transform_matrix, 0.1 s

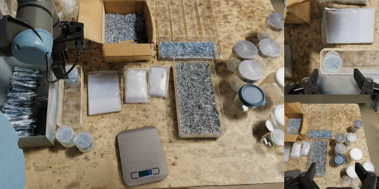R 375 -356 436, 49 1 -87, 0 -100 -1, 88. L 532 223 106, -1 0 -100, -100 -7 1, 80. Camera 82 4 747, 46 -5 -88, -6 -100 2
right matrix: 0.872 -0.003 0.489 0.375 -0.008 -1.000 0.008 -0.356 0.489 -0.011 -0.872 0.436; gripper: 0.088
left matrix: 0.068 -0.998 -0.007 0.532 -0.998 -0.068 0.002 0.223 -0.002 0.007 -1.000 0.106; gripper: 0.080

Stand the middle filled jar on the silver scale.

left matrix: 0.068 -0.998 0.002 0.517 -0.998 -0.068 -0.001 0.218 0.002 -0.002 -1.000 0.125
